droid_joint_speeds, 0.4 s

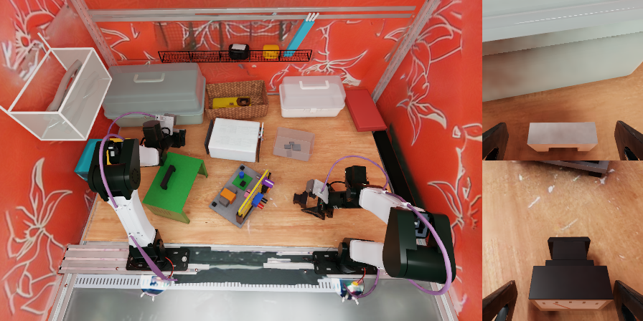R joints -7 75 24 -28 -49 -75, 199 -199 27, 20 73 -65, 96 -27 -1, 71. L joints 5 113 51 33 12 6, 500 315 45, 86 -13 -49, -15 -99 1, 75. Camera -117 12 845, 51 3 -86, 2 -100 -2

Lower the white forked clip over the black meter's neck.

[0.00, 0.01, 0.00, 0.01, 0.00, 0.00, 0.23, 0.00, 0.00, 0.02, -0.03, 0.01, 0.00, 0.18]
